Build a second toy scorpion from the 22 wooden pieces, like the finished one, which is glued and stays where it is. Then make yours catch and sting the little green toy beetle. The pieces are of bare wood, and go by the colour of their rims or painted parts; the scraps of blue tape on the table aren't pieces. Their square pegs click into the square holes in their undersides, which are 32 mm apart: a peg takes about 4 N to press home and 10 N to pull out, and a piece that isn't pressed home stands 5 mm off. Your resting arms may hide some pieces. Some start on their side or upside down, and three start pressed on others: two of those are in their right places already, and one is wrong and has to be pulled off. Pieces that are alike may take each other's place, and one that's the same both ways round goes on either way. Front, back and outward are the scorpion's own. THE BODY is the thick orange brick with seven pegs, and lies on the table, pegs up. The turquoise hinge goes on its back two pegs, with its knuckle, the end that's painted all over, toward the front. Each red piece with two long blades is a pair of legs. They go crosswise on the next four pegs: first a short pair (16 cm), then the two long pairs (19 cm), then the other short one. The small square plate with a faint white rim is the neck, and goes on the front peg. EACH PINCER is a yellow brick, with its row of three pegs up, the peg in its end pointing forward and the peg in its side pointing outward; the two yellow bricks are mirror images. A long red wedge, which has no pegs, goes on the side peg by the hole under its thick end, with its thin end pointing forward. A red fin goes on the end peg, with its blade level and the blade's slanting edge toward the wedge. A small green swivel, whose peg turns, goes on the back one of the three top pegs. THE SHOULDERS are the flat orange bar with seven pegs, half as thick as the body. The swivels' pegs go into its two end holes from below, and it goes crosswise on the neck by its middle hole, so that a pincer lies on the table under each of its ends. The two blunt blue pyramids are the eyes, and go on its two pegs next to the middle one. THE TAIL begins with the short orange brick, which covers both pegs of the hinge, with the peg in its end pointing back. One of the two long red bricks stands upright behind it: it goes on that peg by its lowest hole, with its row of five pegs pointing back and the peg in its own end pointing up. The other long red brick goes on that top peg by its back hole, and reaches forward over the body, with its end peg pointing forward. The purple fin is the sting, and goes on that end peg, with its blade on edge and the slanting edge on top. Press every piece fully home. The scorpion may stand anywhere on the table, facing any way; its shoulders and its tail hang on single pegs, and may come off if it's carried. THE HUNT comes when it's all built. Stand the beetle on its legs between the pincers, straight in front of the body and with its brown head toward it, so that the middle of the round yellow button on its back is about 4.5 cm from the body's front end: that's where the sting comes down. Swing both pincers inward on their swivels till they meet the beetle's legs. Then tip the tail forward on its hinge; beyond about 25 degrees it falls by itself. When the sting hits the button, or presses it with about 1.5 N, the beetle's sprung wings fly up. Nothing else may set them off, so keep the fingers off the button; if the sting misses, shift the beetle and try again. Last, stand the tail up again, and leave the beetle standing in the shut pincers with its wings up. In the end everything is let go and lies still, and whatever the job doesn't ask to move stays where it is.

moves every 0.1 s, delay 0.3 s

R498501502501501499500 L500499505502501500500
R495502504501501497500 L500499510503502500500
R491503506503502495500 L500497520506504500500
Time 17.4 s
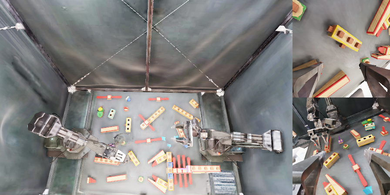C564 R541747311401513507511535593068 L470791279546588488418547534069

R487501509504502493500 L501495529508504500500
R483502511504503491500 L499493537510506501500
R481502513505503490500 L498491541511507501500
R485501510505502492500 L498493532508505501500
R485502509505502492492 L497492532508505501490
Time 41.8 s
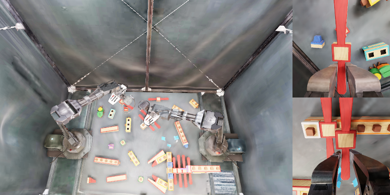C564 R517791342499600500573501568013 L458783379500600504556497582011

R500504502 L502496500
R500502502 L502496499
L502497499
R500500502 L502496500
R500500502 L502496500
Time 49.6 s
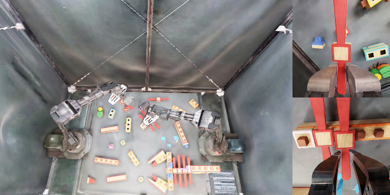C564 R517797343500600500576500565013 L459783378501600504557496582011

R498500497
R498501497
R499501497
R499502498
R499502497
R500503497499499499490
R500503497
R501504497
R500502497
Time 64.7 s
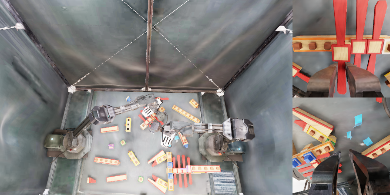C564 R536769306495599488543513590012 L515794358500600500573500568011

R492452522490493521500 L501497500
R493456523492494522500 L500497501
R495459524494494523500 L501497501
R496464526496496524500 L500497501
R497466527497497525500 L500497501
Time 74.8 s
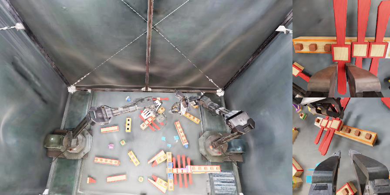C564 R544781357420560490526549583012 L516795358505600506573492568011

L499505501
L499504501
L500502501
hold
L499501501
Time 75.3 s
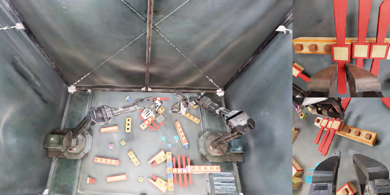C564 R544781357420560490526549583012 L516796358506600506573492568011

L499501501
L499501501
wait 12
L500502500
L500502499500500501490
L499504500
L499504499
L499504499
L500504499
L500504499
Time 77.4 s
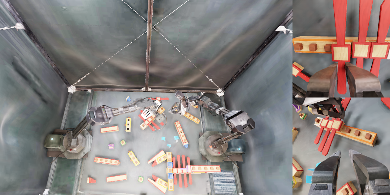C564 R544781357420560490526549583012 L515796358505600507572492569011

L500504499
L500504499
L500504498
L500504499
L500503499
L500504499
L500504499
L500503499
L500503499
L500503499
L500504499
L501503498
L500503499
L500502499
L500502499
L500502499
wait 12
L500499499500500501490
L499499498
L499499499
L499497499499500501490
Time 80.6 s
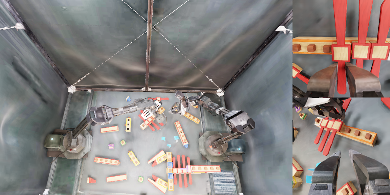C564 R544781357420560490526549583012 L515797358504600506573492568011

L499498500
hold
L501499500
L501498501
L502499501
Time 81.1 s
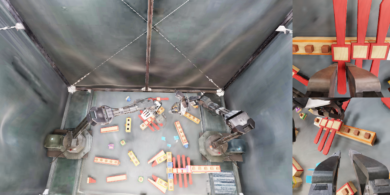C564 R544781357420560490526549583012 L514798357502600506573495568011

L501499500
L501501500
L501501500
L500502500
L500503499500500501490
L499504500
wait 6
L500501500499500500514
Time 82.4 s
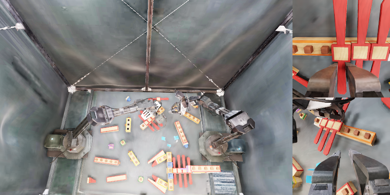C564 R544781357420560490526549583012 L514799357502600506573495568011

L500501500499500500512
L500500499500500500509
L500497501
L501496501
L501495501
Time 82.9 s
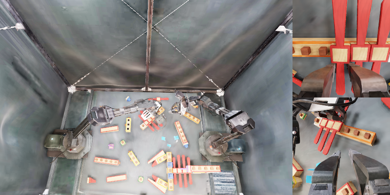C564 R544781357420560490526549583012 L514800357501600505573496568021

R501495501 L501491501
R504492503500501500500 L501486501
R509484506500503501500 L503477499
R513477509501504501500 L506469498
R518470511501505501500 L512471491500500498490
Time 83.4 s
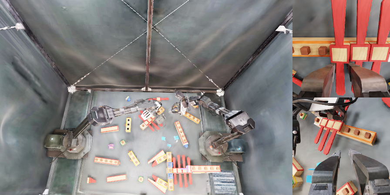C564 R544781357420560490527550583012 L514800357500600505573497568021

R521466511502506501500 L517475486499500498490
R523466510502506501500 L516488485498500498493
R523466509502506501500 L512498489
R523472507502506499500 L507502494
R523477506502505499500 L504503498
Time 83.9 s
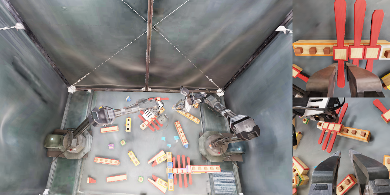C564 R551771360419559495532551580012 L517793354499600504573498568012

R517491504502504499500 L504500500
R513504504502503499500
R507512502 L500498500
R504515501 L501496500
R501513501 L501496500
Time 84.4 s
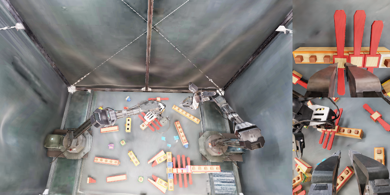C564 R560762362419559502538550578012 L519795352500600503573498568011

R501512501 L500496501
R500508501 L500499500501500499500
R500505501 L501503500501500500500
R500503501 L500505499503500502500
R500503500 L499506499504499503500
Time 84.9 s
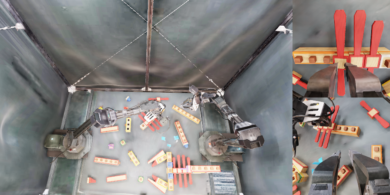C564 R562767362420560503539549578012 L519795352500600503573498568011

R501502500 L499509500503499503500
L498512500502500504500
L498512499499500502500
L498513499497500500500
L497513499494500497500
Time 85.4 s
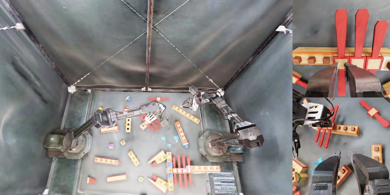C564 R562767362420560503539549578012 L519797352497600508573497568011

L497513499492500495500
L497512499491500494500
L496512499491500495500
L496512499495500498500
L496512499
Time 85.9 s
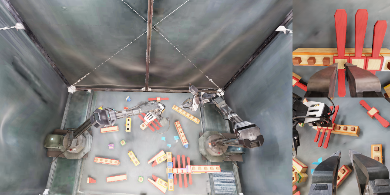C564 R562767362420560503540549578012 L519797352502600503573496568011

R498498501500499500500 L497508499
R496497501500497500500 L498502499
R493492502501493499500 L499494499
R489487503503491498500 L501484499
R486484503503488497500 L499470495
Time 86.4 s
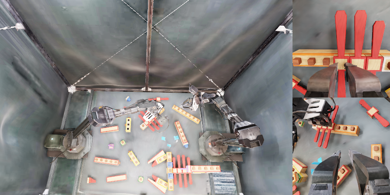C564 R562768362420560503540549577012 L519797352506600499573496568011

R483481504503485497500 L499457494500501499500
R488486503503489498500 L500465495
R488486502503489497508 L493463490501501497500
R487484503503488495508 L484463484501502497500
R486483503503487495505 L480464483501502497500
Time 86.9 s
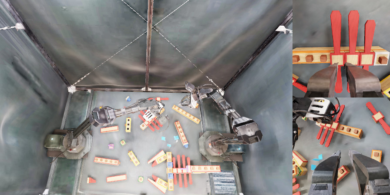C564 R558764363422563493530546584012 L517792350501600496574502568011

R486483503504486494508 L477470479501502497500
R485482504505485493507 L472475479501502498500
R487484503504487494500 L476479483
R487484504505486492508 L473481483500502498500
R487482507506485489508 L469483482500502498500
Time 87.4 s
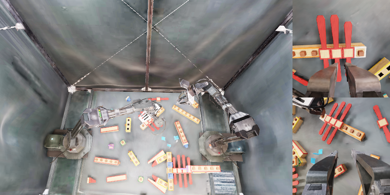C564 R553759365430569482518541589024 L510782343501600497575501566011

R489485505505489492500 L478486486
R488486505506489491507 L479489486500502498500
R488484509507489488507 L475491485
R487482512509488485505 L474497485500502498500
R485482511510488484500 L476503486500502498500
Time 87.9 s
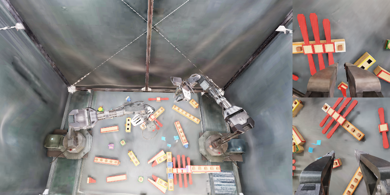C564 R549754367444579473504535594035 L499777336501600497577501564011

R485484514512490483500 L484511491
R485485515513492482500 L491515495
R481492518514495482500 L496515498
R476498520515497483500 L498513499
R475510520513499487500 L499509500
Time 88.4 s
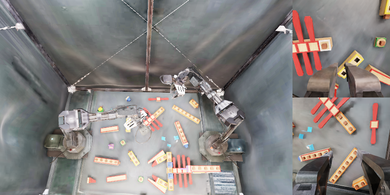C564 R544750373472593477496522597040 L490781331501600497578501562011

R475516519511499491500 L499507500
R477519518509500493500 L499506499
R479521518508501496500 L499504500
R480524515507501497500 L499504499
R481521512506500499500 L498503500
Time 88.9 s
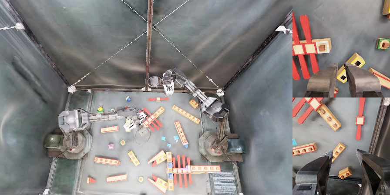C564 R535758380493599489495510599040 L489784331503600497578499562011

R482522511506500500500 L498503499
R482523510505500500500 L498503500
R486516508505501501500 L498502500
R487518507504500501500 L499502500
R486521508504500502500 L499502499
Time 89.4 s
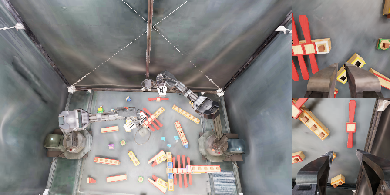C564 R529772387499600495496505600040 L489785331503600497578499562011

R488527507503500501500
R489526506503500501500
R491512502503500501500
R493510502
R493509502503500501500
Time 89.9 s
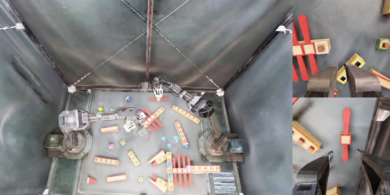C564 R525786390499600497496503600040 L489785331503600497578500562011

R493507502
R494504500
R494503499
R495503500
R495499499
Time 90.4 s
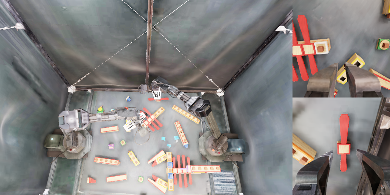C564 R523795391500600497496503600040 L489785331503600497578500562011

R496496500
R495497500
R495498500
R496496499
R496495499
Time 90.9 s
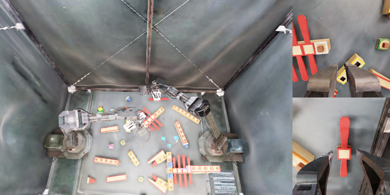C564 R523799392500600498496502600040 L489785331503600497578500562011

R495494500
R495493500
R495492500
R495491500
R495490500
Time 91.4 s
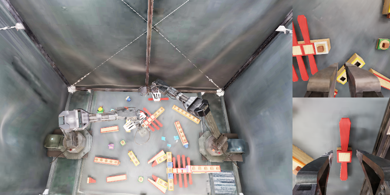C564 R523802391500600498496502600040 L489785331503600497578500562011

R495490500
R495490500
R496490500
R495489499
R495489500
R495489500
R495489500
R494489499
R494488499
R494489499
R495489500
R495489500
R495489500
R495489500
R495490500
R496490500
R498490502
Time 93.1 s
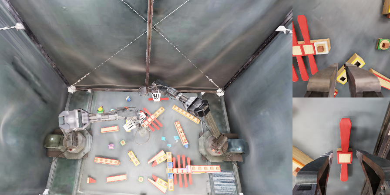C564 R523803391500600498496502600040 L489785331503600497578500562011

R498491502
R498492502
R498492502
R498492502
R499496502
R498500502502501501500
R498506503
R499510501
R500513500
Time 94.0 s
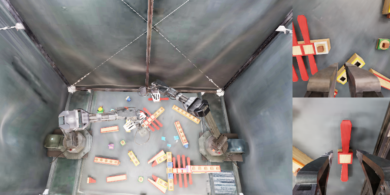C564 R522802391500600499496501600040 L489785331503600497578500562011

R501515500
R501514499
R501513499
R501510498499501500460
R501508498499501500460
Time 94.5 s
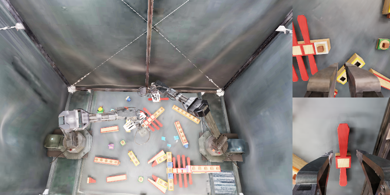C564 R521804392498600501497499600040 L489785331503600497578500562011

R501506499499500500474
R502505500499500499489
R502506499499500499489
R502505499499500499489
R502500499 L496497499
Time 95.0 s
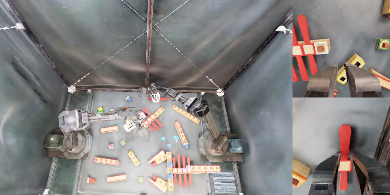C564 R521806392498600501497499600012 L489785331503600497578500562011

R502495499 L492495499
R502485499 L485490496
R500474500 L480484495
R496465496501505501490 L475483494
R494458491501510502490 L471483492
R492463484501515502490 L471487493
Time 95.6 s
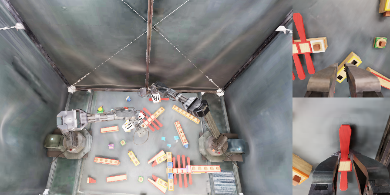C564 R523805391500600499497501600012 L486784330502600497579500562011

R491469478501518501490 L472491493
R493476475501520501490 L480501495
R495480474500521500490 L487510497
R496483475500521500490 L494514499
R496484476501520501490 L497514499
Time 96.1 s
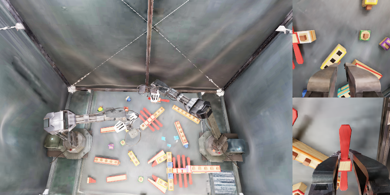C564 R521793385500600499519501598012 L475779327503600497578500562011

R498485477501518501490 L499511499
R498485478501517501490 L500509499
R499488480501516500490 L499507499
R498489481501515501490 L498506500
R500492484500514501490 L499504500
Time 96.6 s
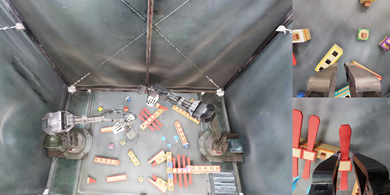C564 R519788374500600499549501587012 L472784327503600497578499562011

R500494486501513500490 L499503500
R500499487501511500490 L500502499
R501505488500510500490 L500503499
R500509492501505501490 L500502499
R500511497 L499503500
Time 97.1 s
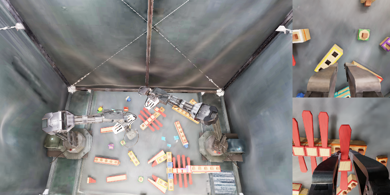C564 R518785366500600499568500573012 L472784327504600497578499562011

R500511498500501500490 L499502500
R500506501 L500502499
R501507500 L499503500
R501510501 L499502500
R502512500 L500502499
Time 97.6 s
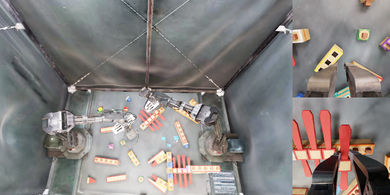C564 R518789364500600500573500568012 L472785327504600497578499562011

R501512500 L499502500
R502511500 L499502500
R501512500 L499503500
R502511500 L499502500
R502510500 L499502500
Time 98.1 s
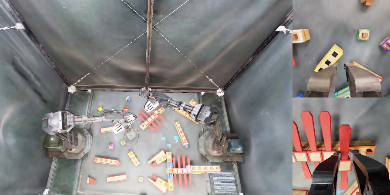C564 R518790364499600500573501568012 L472785327504600497578499562011

R502508500 L499502500
R501507500 L499502500
R502507500 L500502499
R502507500 L499502500
R502505501 L500502500
R501505500 L500501500
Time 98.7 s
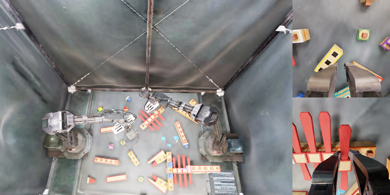C564 R518792364499600500573501568012 L472785327503600497578499562011

R501505500
R502505500
R501503500
R502504500
R501504500
R501503501
R501503500
R501504499
R502504500
R501504500
R501503500
R500503500
R501503500
R501504500
R501503501
R501503501
R501503500
R501505501
R500506502
R500508502
R500508502500500500490
R501507503
R501507502
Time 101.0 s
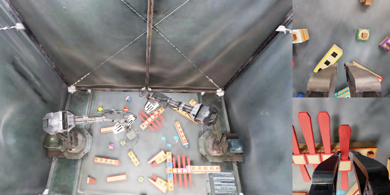C564 R518793364500600500573501568012 L472785327503600497578500562011

R501506500
R502505501
R502505501
R502505500
R502505500
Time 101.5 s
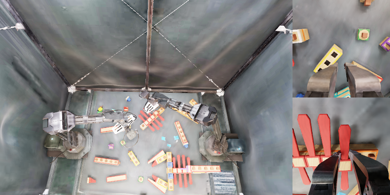C564 R518794364499600500573501568012 L472785327503600497578500562011

R502505501
R502505500
R501503500
R501502501
R501501502
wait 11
R499500499
R498500497
R498500495
R497500495
R496500495
R497500496
R498501496
R498501495
R497500495
R497500495
R498501496
R497502496
